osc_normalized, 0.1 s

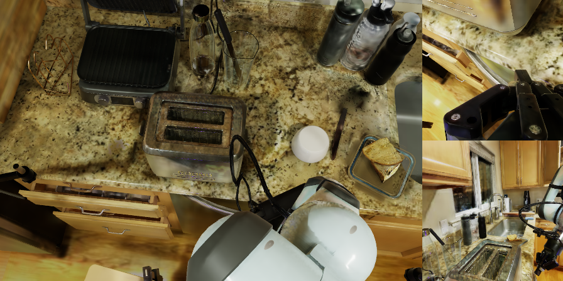R 375 -53 45, 41 61 -67, 65 -72 -26, 1. Camera 93 -14 1056, 40 11 -91, 26 -97 0

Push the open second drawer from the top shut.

[-0.051, 0.061, -0.010, -0.028, 0.020, 0.072, 1.00]
